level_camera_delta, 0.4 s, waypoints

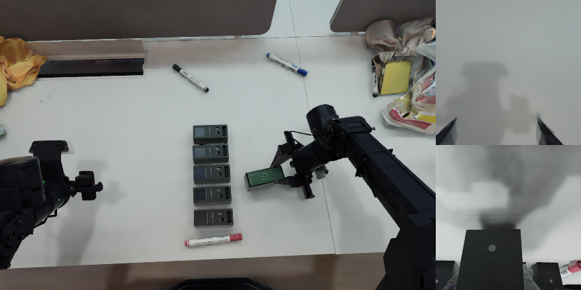R 154 708 204, -53 84 -12, 20 -2 -98, 39. L -312 614 171, -1 82 57, 100 -1 3, 60. Camera 756, 1 93 38, 100 -1 0

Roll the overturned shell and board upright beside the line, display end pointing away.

R501459492489495441461 L500500500500500500501
